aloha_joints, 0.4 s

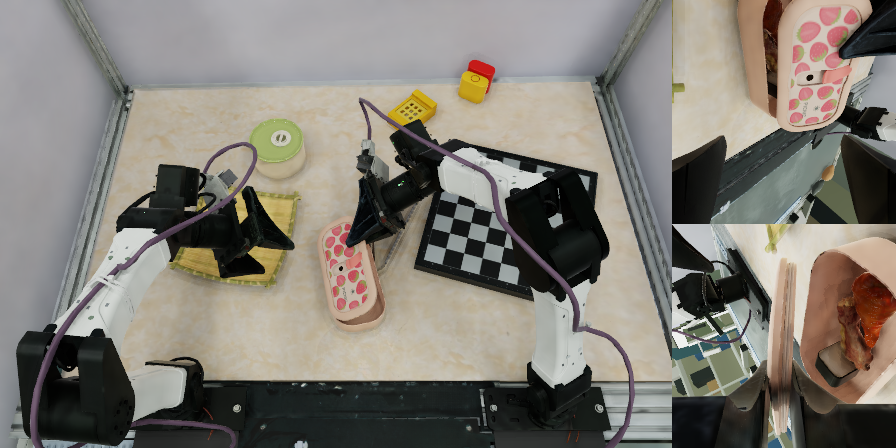R joints 29 116 82 -36 -57 24, 275 15 114, -24 83 -50, 12 -49 -86, 12. L joints -6 71 48 -40 43 -31, 229 156 154, 27 -71 -65, 13 -64 75, 86. Camera -160 15 960, 48 3 -88, 1 -100 -4
[-0.100, 1.238, 0.841, -0.697, 0.745, -0.542, 1.00, 0.498, 2.028, 1.427, -0.623, -0.990, 0.414, 0.13]

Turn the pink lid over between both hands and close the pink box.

[-0.089, 1.256, 0.827, -0.661, 0.657, -0.543, 1.00, 0.496, 2.033, 1.428, -0.649, -1.000, 0.402, 0.00]
